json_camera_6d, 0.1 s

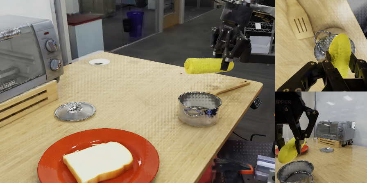R 229 -76 836, -22 92 32, 35 38 -85, 35. Camera 420, 0 -91 -40
{"arm": {"position": [0.229, -0.076, 0.836], "rotation": [0.909, 0.074, 0.411, 0.355, 0.382, -0.853], "gripper": 0.035}}

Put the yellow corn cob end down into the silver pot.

{"arm": {"position": [0.227, -0.076, 0.834], "rotation": [0.898, 0.081, 0.433, 0.375, 0.376, -0.847], "gripper": 0.000}}
